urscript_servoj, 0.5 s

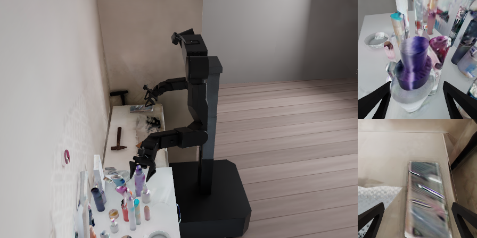R joints 21 14 -19 -91 -14 20 28, 406 -360 73, 73 2 -68, 3 -100 0, 99. L joints 2 -16 26 92 3 44 -38, 432 605 249, 32 86 -39, 94 -35 1, 74. Torso joints 0. Base. Camera 344 1659 1292, -8 -82 -56, -100 9 0
servoj([0.3600, 0.2365, -0.3278, -1.5882, -0.2430, 0.3417, 0.4852]) # right
rq_move(2) # right
servoj([0.0388, -0.2847, 0.4471, 1.6082, 0.0594, 0.7750, -0.6666]) # left
rq_move(66) # left
set_torso([0.000])
set_base([0.000, 0.000, 0.0000])

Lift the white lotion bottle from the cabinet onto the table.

servoj([0.3650, 0.2356, -0.3303, -1.6101, -0.2517, 0.3414, 0.4838]) # right
rq_move(0) # right
servoj([0.0390, -0.2903, 0.4488, 1.6033, 0.0664, 0.7732, -0.6649]) # left
